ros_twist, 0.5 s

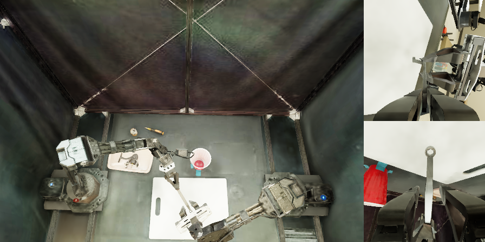R -74 -9 102, 59 24 -77, -53 83 -15, 31. L -2 39 140, -71 -49 -50, -42 -27 87, 5. Camera -219 12 1239, 44 1 -90, 2 -100 0

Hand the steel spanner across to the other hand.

right_twist: {linear: {x: 0.000, y: 0.001, z: 0.001}, angular: {x: 0.00, y: 0.00, z: 0.00}}
right_gripper: {position: 0.032}
left_twist: {linear: {x: -0.001, y: 0.002, z: 0.000}, angular: {x: -0.04, y: -0.02, z: -0.02}}
left_gripper: {position: 0.000}
